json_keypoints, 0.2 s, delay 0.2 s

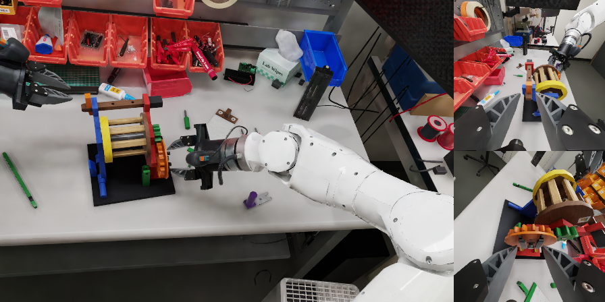R 513 -24 105, 26 74 -62, 78 22 59, 43. L 565 220 225, 23 -83 -50, -96 -28 3, 26. Camera -15 -8 858, 60 -15 -79, 0 -98 18
{"right": {"points": [481.6, -113.1, 179.3, 488.0, -30.7, 86.7, 537.1, -16.9, 123.8]}, "left": {"points": [537.3, 319.7, 285.2, 543.0, 213.2, 225.6, 586.9, 226.2, 224.2]}}

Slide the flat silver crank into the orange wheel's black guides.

{"right": {"points": [467.5, -141.5, 198.4, 475.5, -72.5, 95.6, 524.6, -54.8, 130.5]}, "left": {"points": [537.2, 319.5, 285.2, 543.2, 213.0, 225.7, 586.7, 225.9, 224.3]}}
